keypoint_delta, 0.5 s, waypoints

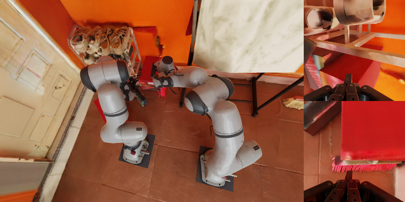R -50 1085 689, -18 96 21, 21 -17 96, 0. L -275 1100 701, 40 47 79, 10 -88 47, 0. Camera 1326, -11 91 41, 99 12 0

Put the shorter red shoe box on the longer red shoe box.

R487539514503499504500500495 L522522535499498501498505496
